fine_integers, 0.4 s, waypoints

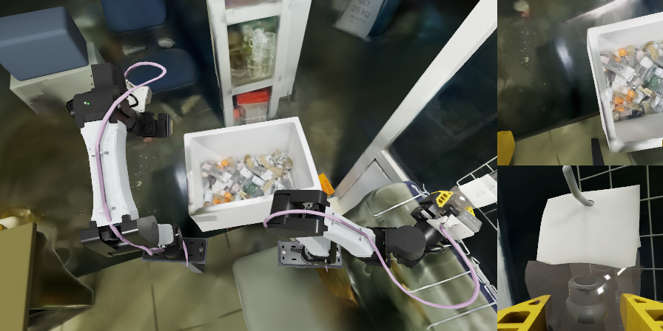R 72 -507 650, 64 -71 29, -72 -69 -8, 43. L 270 275 641, 48 3 -87, 3 -100 -1, 94. Camera -155 -16 1212, 48 1 -88, 3 -100 1
7174,-50669,65037,14240,-7003,19889,4304,26953,27469,64113,-30217,-385,-7798,9439

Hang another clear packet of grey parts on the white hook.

7174,-50669,64837,14242,-6922,19897,7054,26954,27470,64124,-30216,-385,-7805,9440
